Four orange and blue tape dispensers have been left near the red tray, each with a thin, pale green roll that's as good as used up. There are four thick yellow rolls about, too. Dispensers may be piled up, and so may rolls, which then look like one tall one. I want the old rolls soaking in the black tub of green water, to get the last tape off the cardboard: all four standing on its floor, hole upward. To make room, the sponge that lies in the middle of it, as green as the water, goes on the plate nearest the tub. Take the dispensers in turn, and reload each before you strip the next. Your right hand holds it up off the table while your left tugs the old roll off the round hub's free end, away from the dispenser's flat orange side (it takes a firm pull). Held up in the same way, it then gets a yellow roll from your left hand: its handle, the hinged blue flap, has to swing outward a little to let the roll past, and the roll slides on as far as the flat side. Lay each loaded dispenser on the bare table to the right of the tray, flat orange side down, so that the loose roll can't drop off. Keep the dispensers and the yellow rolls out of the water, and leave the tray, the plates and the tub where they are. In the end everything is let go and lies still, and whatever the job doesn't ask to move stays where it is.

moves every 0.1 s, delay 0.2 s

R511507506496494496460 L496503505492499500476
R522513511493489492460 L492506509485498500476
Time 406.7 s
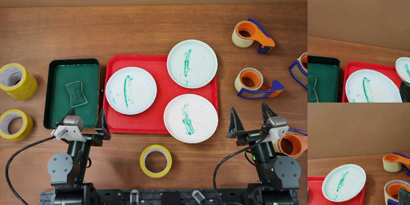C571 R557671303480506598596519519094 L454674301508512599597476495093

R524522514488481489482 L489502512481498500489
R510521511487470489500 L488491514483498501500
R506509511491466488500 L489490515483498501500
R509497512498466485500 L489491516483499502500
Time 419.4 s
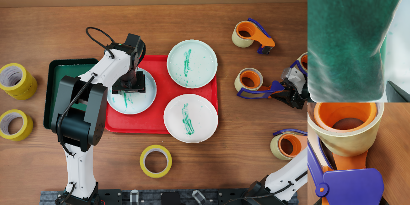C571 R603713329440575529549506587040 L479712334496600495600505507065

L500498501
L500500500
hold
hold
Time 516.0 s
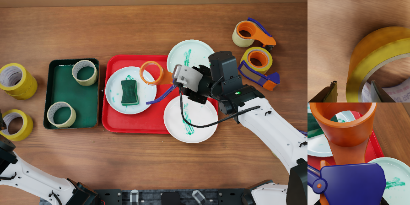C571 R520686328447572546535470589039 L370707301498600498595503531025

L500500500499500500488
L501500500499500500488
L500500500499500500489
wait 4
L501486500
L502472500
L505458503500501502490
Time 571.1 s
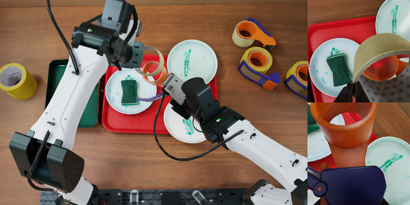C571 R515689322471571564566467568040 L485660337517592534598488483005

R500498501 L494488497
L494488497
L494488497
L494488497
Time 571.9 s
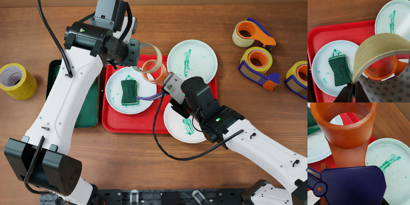C571 R514688322471571564566466567040 L483656337519591536598486484005

hold
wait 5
L486507499497496501496
L472513497494491501496
L467515496493489501496
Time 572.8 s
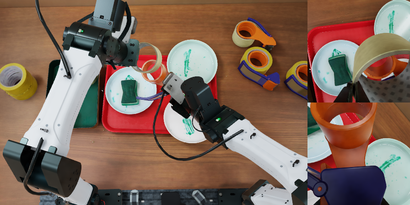C571 R515688322471571564565465567040 L483656336519591536598486484005

L465519493491487501496
L464521492490486501496
L466520492491486500496
L465522492491485500496
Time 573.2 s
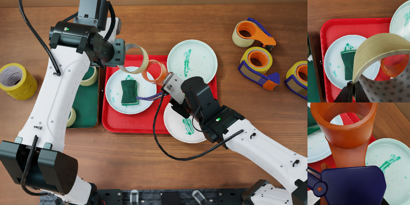C571 R515688322471571564565465567040 L472658337514593533599486496005

L463524491489485501496
L466522491489486501496
L464524493489485501496
R500500500501499502490 L463528494489485501496
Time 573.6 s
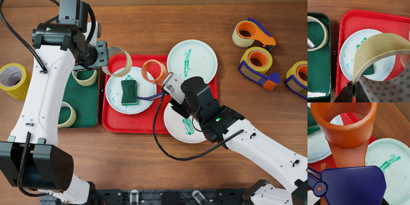C571 R515688322471571564565465567040 L460662336510596527598487511005

R500500500501499503490 L465531494488485501496
R500500499502498503490 L464534493486485501496
R501504497501497503490 L463536492485485501496
R502506495501497503490 L464533493486485501496
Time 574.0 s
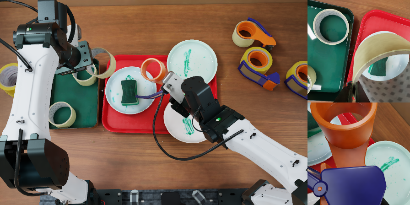C571 R514687323470569566566465567040 L449664336507597523596487526005

R505509493 L462531494487485502496
R506510493 L461529495488485502496
R505507494 L463526497489485502496
R505506494 L461524498489485502496
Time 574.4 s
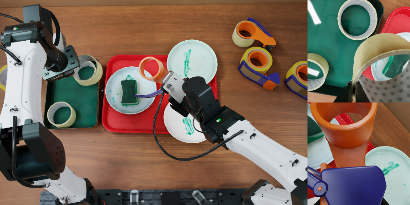C571 R513687324467567567565465567040 L438671335504599513591491541005

R505507494 L463523498489485502496
R504505496 L465523498490486502496
R503503498 L474520498492490502496
L479518498493491502496
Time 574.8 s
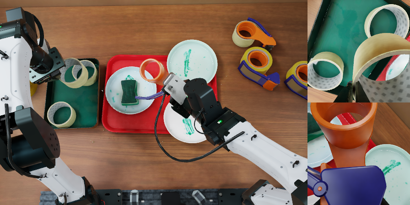C571 R514688322467567566565466568040 L426675335503600504584495554005

L482516499493492502496
L482517498493492502496
L483517498493493502496
L485516498493494501496
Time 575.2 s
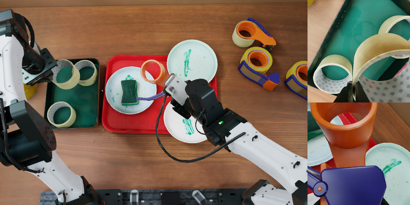C571 R514689322466567566565466568040 L420678335502600501580498561005

L487515499493494501496
L488516499494494501496
L488516498494495502496
L488515498494495502496
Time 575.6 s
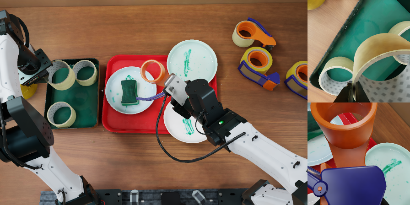C571 R514689322466567566565466568040 L416679336502600498577500564005

L491514499494496501496
L493514499495496501496
L495513499495497501496
L496513498495497501496
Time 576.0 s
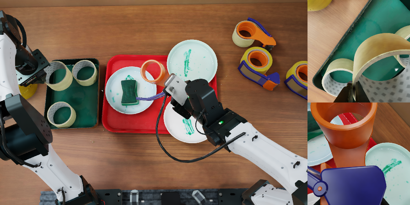C571 R514689322466567566565466568040 L414680336501600497575501566005

L496513499495498501496
L496513499495498501496
L497511499496498501496
L498506499
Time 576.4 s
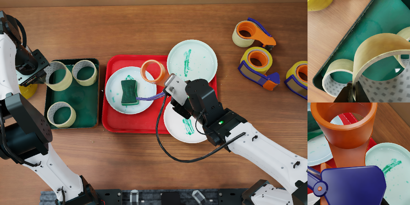C571 R514689322466567566565466568040 L413681336501600496574502567005

hold
hold
hold
hold
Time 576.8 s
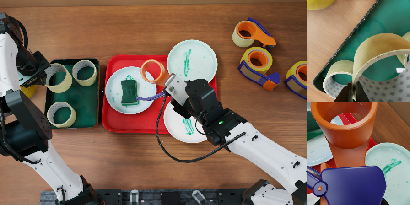C571 R514689322466567566565466568040 L413683336500600493573505568005

hold
L499509499
L496518499
L497527497
L499533493498500498496
L501525493497501498496
L502523493497501498496
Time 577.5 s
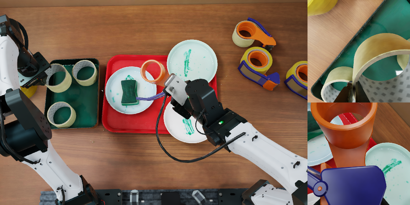C571 R514689322466567566565466568040 L411687337499600495573504569005

L502521495
L503522494
L503521493498501498496
L503517494498501498496
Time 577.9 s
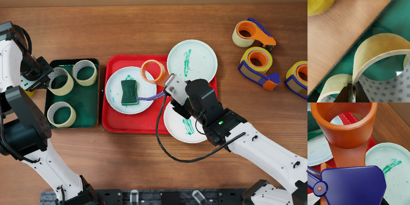C571 R514689322466567566565466568040 L411693336499600494572504569005

L503515494
L502514495
L503515495
L503516494
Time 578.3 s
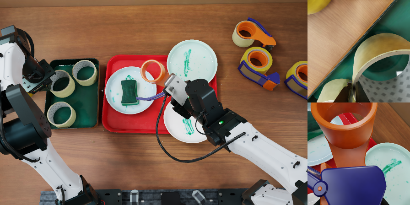C571 R514689322466567566565466568040 L411697336500600494572504569005

L503515494
L503512494
L503509494
L503507495
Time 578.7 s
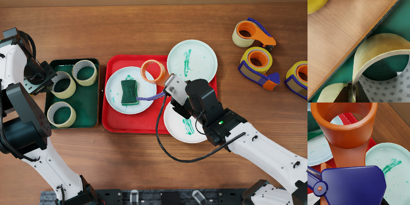C571 R514689322466567566565466568040 L411700336500600494572504569005

L502507495
L502507495
L502507495
L502506496
L502503498
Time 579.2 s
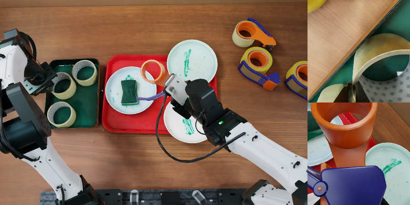C571 R514689322466567566565466568040 L411701336500600493572505569005

L502502499
hold
hold
hold
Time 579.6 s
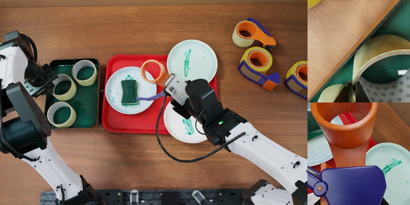C571 R514689322466567566565466568040 L411702335500600492573505568005

hold
L500499500500500500514
L500499500500500500509
L500499500500500500505
hold
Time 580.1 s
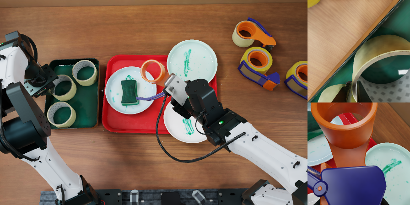C571 R514689322466567566565466568040 L411702335500600492573505568011

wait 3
L500494501
L500489501
L498484502
L496479505503500501500
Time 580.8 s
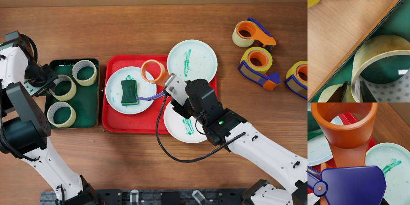C571 R514689322466567566565466568040 L412702334501600491573505568013

L492475507504500502527
L490473507505500503527
L482468508507499505513
L476464507508499506500
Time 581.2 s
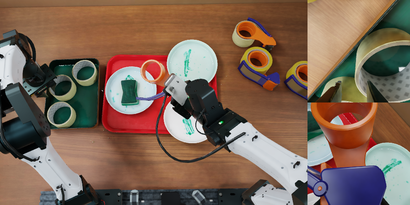C571 R514689322466567566565466568040 L411699333502599490573506568033

L463455506510498508500
L454449506512498510500
L450451505513498511500
L453456503512499512500
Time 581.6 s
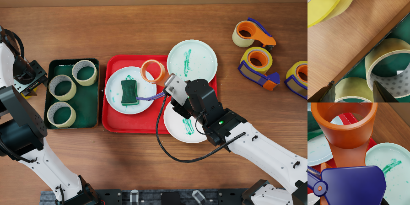C571 R514689322466567566565466568040 L404693334500600494571504570039

L460462502510499511500
L472467502508500510500
L475471504508500510500
L476474504507500509500
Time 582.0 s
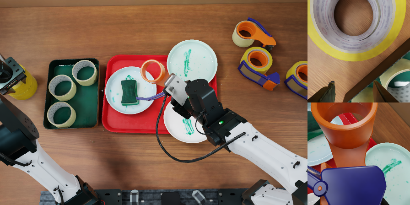C571 R514689322466567566565466568040 L390686334494600502568502573039

L475474504507500509500
L476476503507499509500
L480480503506500508500
L484481503505500507500
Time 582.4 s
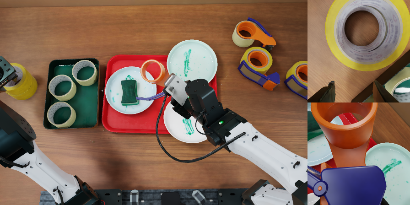C571 R514689322466567566565466568040 L385684334490599507567502574039

L485481503505500507500
L485481504505499507500
L484481503505499507500
L486481503504499507500
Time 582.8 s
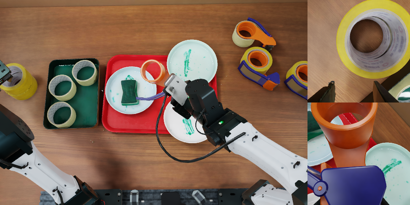C571 R514689322466567566565466568040 L381683334488599509567501574039

L488481504504500506500
L491481504504500506500
L492483504503500505500
L493484504503500505500
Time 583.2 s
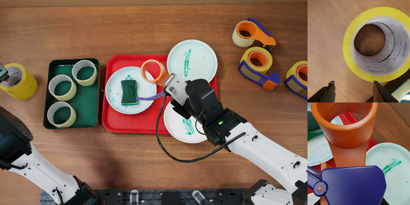C571 R514689322466567566565466568040 L379683334486599510567501575039

L493484503503500505500
L495487502502500504500
L496489501502500503500
L497490501502500503500
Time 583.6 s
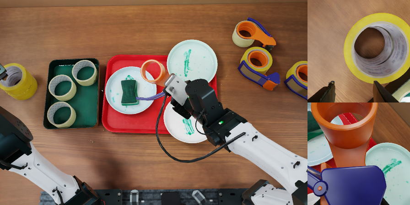C571 R514689322466567566565466568040 L378682334485598512567502574039

L499492500
L500493500
L500496500
hold
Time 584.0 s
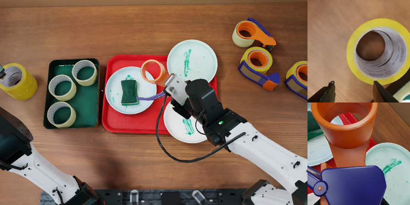C571 R514689322466567566565466568040 L377680335482598513567502574039

hold
hold
L496512501
L491523502501500501500
L491533501
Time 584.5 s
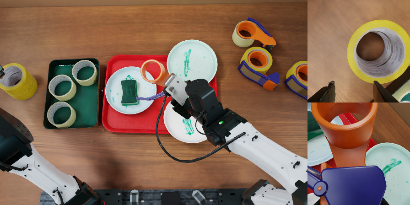C571 R514689322466567566565466568040 L377679335481597514567502574039

L497540496496500498500
L499538496496500497500
L502534495495500496500
L503534494494500495500
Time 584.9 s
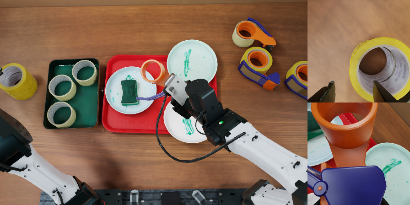C571 R514689322466567566565466568040 L373682337476595519566502575039

L503536495494500495500
L503539495494500495500
L504540494493500494500
L504540494493500494500
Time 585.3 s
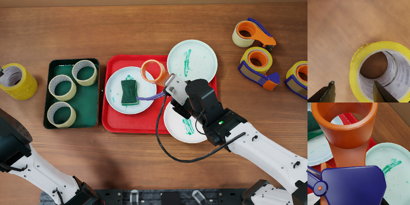C571 R514689322466567566565466568040 L372684338475595521567502575039

L503539495494500494500
L503539494494500494500
L504539494493500494500
L506537493493500494500
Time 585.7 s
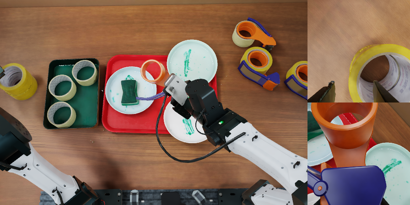C571 R514689322466567566565466568040 L371687339475595521567502575039

L507534493494500494500
L507531493494500494500
L507530493494500494500
L506529494494500495500
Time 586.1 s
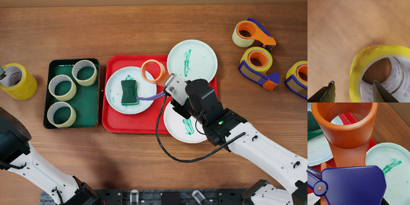C571 R514689322466567566565466568040 L371689339475595520567502575039

L506529494494500495500
L506526494495500495500
L504517496497500497500
L502506499499500499460
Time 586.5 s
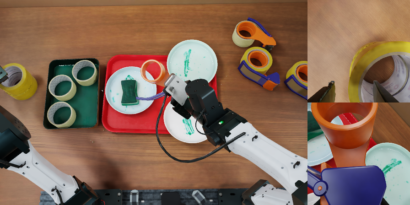C571 R514689322466567566565466568040 L371693338478596517567502575039

L500499501500500500460
L499499501500500500485
L500499500500500500488
L500499501500500500489
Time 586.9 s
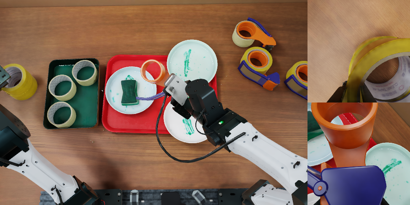C571 R514689322466567566565466568040 L372696337479597515567503574012

L500499500500500500489
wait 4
L500485501
L501472501
L505459509502502503490
L507450519505505506490
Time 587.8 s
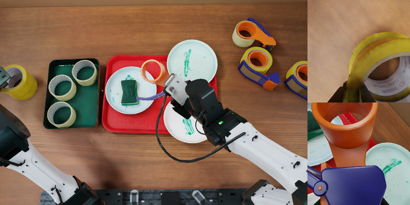C571 R514689322466567566565466568040 L373695336482598512567503574012

L523447528506510509490
L538443537507515511490
L545442536507516511490
L541437531509514511490
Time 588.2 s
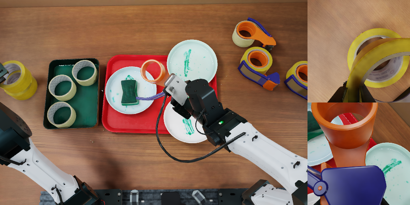C571 R514689322466567566565466568040 L377688338481598510570506571012

L532437525511512512490
L520446517510508510490
L523450515509508510490
L529451516509510510490
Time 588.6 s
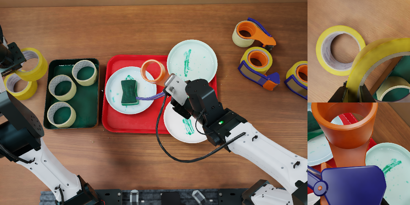C571 R514689322466567566565466568040 L391680345478596515580509560012

L537448517510512510490
L531451514510510508490
L531454510509509508490
L532457508508509508490
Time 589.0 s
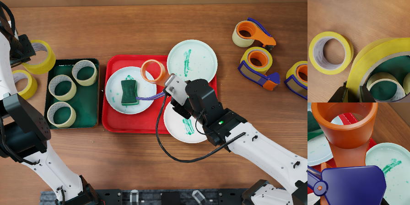C571 R514689322466567566565466568040 L400675349474595520585512551012

L538456509508511509490
L533459507509510507490
L533459504509510507490
L535461502509510507490
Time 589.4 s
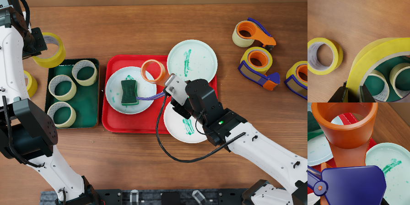C571 R514689322466567566565466568040 L410669352472593525589516543011

L540462502509511508490
L534466503508509506490
L534466501509509506490
L535467499509510506490
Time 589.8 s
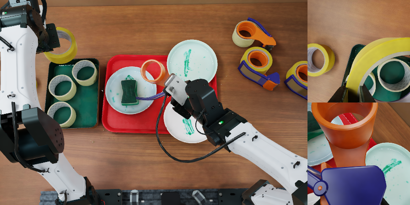C571 R514689322466567566565466568040 L421664353471590531593519533011

L541464497510512507490
L534466498510510506490
L533467496510509506490
L535470494510510506490
